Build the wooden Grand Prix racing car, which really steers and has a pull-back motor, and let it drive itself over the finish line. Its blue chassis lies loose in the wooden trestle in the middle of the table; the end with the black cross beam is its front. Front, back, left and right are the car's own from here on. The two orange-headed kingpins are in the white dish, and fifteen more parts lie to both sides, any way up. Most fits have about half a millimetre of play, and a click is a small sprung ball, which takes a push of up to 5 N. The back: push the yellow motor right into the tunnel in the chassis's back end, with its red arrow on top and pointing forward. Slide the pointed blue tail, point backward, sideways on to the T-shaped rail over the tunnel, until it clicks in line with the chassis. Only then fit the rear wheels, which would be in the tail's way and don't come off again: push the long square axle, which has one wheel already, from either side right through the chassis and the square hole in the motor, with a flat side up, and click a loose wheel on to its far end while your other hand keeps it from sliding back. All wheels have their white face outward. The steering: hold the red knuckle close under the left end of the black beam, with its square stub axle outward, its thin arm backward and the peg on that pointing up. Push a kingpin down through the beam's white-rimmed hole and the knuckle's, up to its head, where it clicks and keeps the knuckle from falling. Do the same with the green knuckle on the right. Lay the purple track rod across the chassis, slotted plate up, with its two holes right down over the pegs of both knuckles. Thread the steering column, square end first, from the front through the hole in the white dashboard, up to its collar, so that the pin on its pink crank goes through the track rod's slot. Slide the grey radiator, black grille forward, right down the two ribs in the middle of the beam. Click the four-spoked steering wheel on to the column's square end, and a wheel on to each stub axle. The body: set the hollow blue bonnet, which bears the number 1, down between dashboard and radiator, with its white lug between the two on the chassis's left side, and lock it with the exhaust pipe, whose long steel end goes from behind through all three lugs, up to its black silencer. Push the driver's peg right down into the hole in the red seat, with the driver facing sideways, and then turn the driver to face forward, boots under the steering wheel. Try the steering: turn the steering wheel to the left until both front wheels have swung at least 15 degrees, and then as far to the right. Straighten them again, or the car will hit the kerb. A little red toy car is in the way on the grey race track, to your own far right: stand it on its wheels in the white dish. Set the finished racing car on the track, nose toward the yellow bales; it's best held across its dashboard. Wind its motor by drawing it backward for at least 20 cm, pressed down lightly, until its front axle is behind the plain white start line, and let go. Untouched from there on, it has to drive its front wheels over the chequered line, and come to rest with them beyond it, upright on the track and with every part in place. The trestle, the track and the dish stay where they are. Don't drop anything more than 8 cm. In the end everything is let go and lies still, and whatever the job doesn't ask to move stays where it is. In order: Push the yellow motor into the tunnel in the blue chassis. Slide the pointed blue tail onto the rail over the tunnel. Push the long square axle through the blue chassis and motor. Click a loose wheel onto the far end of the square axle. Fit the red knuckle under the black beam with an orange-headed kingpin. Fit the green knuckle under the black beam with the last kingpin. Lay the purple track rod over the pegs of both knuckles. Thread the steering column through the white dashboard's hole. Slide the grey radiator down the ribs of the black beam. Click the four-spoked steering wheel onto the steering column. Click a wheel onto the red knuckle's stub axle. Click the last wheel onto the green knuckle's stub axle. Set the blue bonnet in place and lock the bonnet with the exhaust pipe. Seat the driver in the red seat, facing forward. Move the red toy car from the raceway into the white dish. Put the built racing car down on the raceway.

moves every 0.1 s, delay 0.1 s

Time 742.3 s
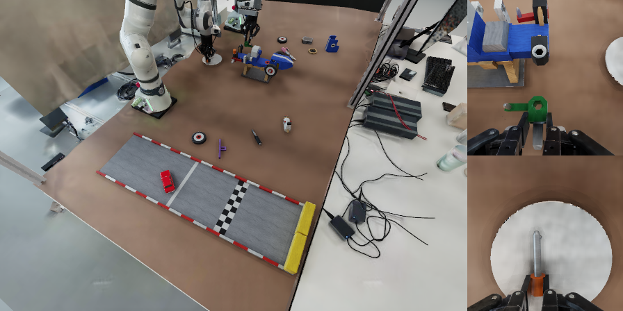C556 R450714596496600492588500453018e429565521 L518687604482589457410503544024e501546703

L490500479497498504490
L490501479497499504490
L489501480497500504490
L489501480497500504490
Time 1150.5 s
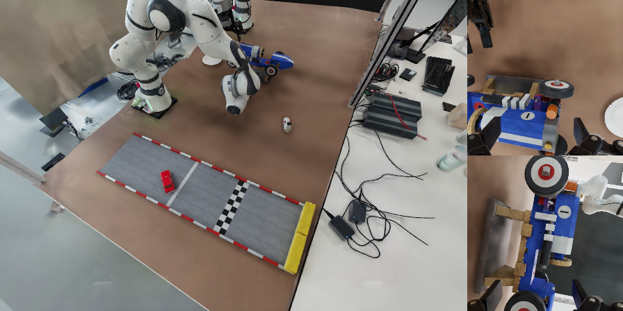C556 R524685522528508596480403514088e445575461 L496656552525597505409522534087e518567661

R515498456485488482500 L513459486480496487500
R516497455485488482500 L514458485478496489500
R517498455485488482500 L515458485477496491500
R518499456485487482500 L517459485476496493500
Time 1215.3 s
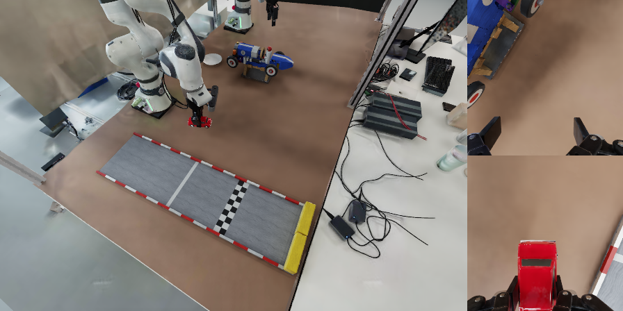C556 R457685427499600503496502400044e389545488 L556660609506600497475505597087e494547706

R500493546497481498490 L511509561504480502500
R500494547497481499490 L511509562503479503500
R499494544497482499490 L509510559503480504500
R500495544498481499490 L508510557503483503500
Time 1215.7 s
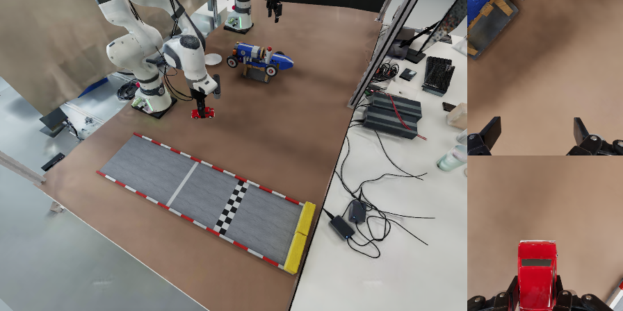C556 R459684441499600502514502401044e384545494 L560661621503600497458504591087e488549710

R500495545498481498490 L506510554503487503500
R499496541498482498490 L503510549503489503500
R499496542498481498490 L500508538503493502500
R499497543497481498490 L497507528503496501500
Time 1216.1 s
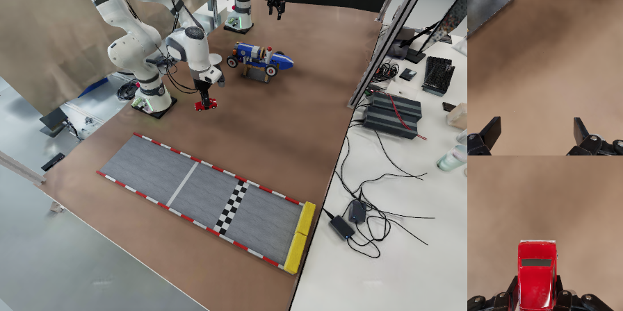C556 R461683455499600502532503405044e379546498 L563662631501600497447503585087e485550712

R499497540497482498490 L495506520503498501500
R499497542497482498490 L495506517503499501500
R499498542498481499490 L495506517503499501500
R499498539498482499490 L496506517504499501500
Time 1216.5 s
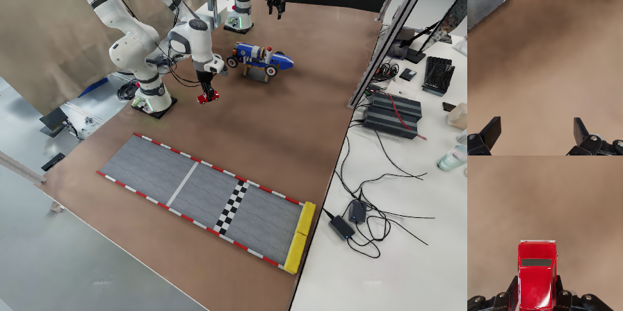C556 R463683468499600502549502413044e374546499 L563662633500600497446503584087e483550713

R499499539498481498490 L497505515503500501500
R500499540498481498490 L498502510
R499500537498482498490 L500501505
R499500538498482498490 L501500502
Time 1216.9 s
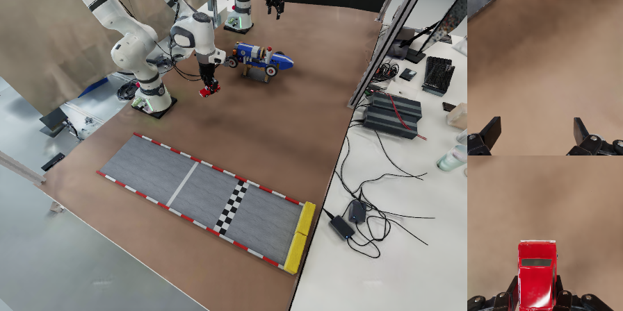C556 R465683482498600502565502424044e371547499 L561664637500600499446500584087e482551714

R500500539498481498490
R501500536498482498490
R502500538499482498490
R505500540499481498490
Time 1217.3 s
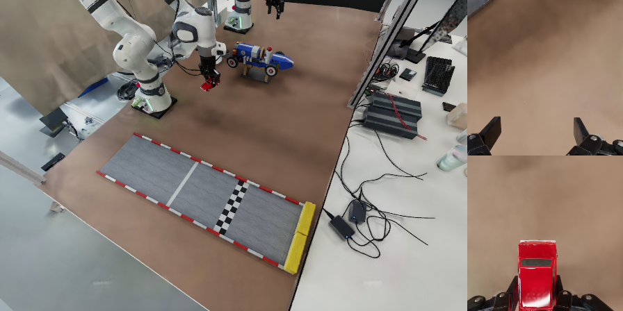C556 R464683495498600501578502437044e370547497 L562664637500600499446500584087e481551714

R506500538499482498490
R508502540499482498490
R508503542500481498490 L500500498
R509504540500482498490 L500500498
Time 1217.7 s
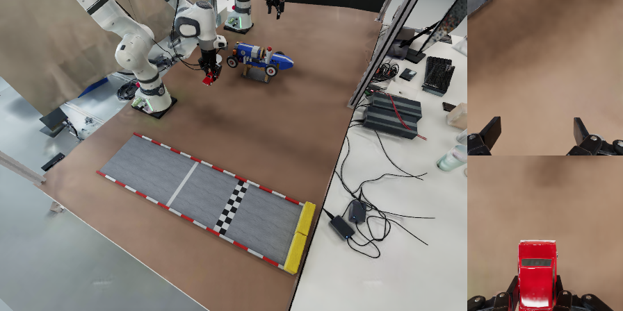C556 R464683507498600500588501453044e371547497 L562664637500600499446500584087e481551714

R509505542500482498490e518498504 L500500498
R510506544500481498490e520497505 L500500498
R510506541501482497490 L500500498
R510506543501482497490 L500500498
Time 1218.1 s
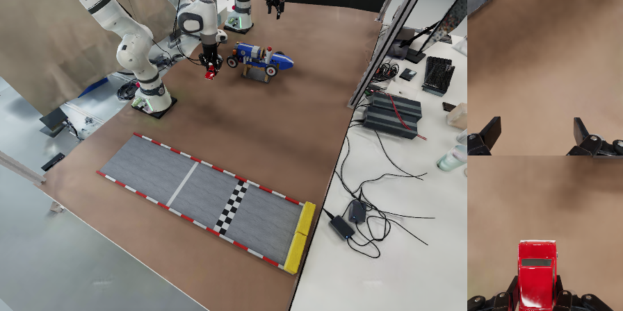C556 R465684520498600499595502470044e375546497 L562664637500600499446500584087e481551714

R510507544501481497490 L500500498
R510506542501482498490 L500500498
R510507543501481498490
R511507544500480498490
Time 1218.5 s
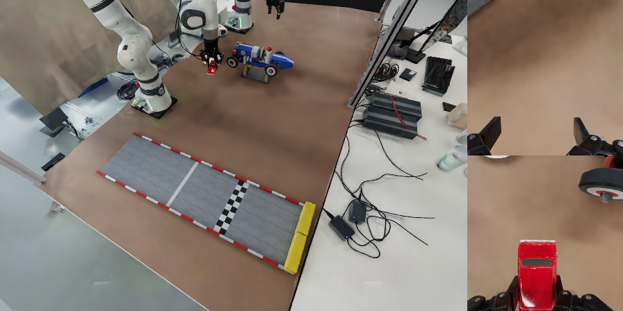C556 R465685533498600500599502487044e380546498 L562664637500600499446500584087e481551714

R510508541500481497490
R509509544500481497490
R509509546501480497490
R508509543501481498490
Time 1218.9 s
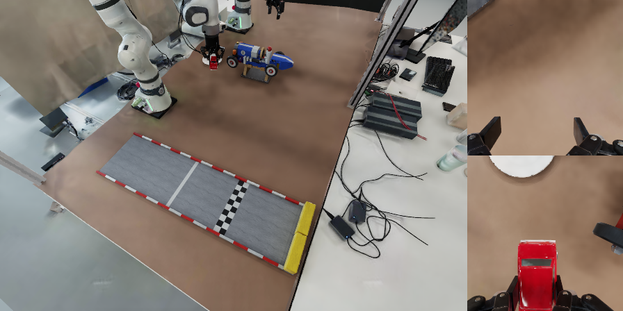C556 R466686546498600499600502505044e388546499 L562664636499600499447500584087e482551714

R508509545501481498490
R507510547501480498490
R507510545502481498490
R505511548502481498490
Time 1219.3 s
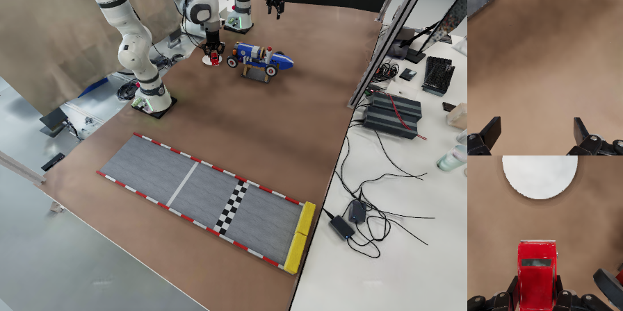C556 R466688558499600498597502525044e397546500 L562664636499600499447500584087e482551713

R504511551502481498490
R503511549502483498490
R501512551503483499490
R499513552503483499490
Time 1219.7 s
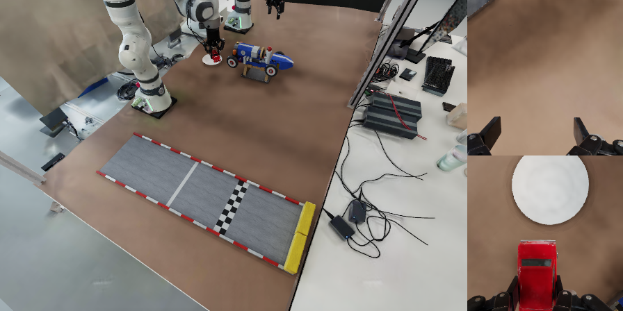C556 R465690570499600498590502543044e408549502 L562664636499600499447500584087e482551713

R499513550503483499490
R496515551502485499490
R494516552502486499490
R493518552502487500490
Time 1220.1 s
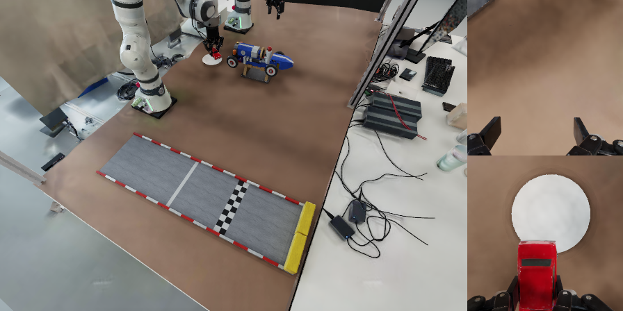C556 R463694584500600499582501558044e418553505 L562664636499600499447500584087e482551713

R495514540501491500490
R493517534501493500490
R493517528500495499490
R492517526500496499490
